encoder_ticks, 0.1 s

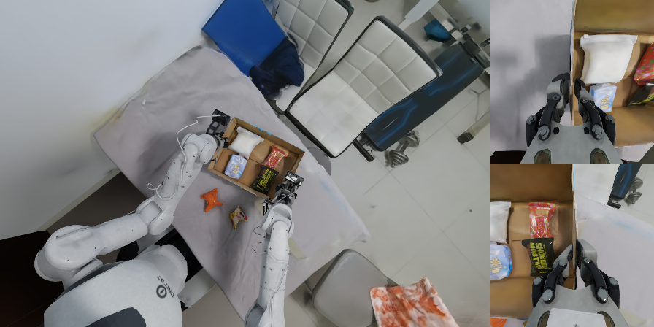R joints -16 -74 11 -62 -20 22 40, 637 -24 133, 62 28 -73, 41 -91 -1, 4. L joints 52 -100 -107 -86 103 9 -87, 539 303 123, 41 8 -91, 40 -91 10, 5. Camera 498 86 1146, 5 7 -100, 78 -62 -1
1870,1203,2173,1348,1818,2293,2508,4,2644,907,835,1072,3215,2146,1058,5

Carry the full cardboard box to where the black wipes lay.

1856,1176,2165,1387,1813,2290,2490,0,2653,915,817,1088,3205,2134,1090,0
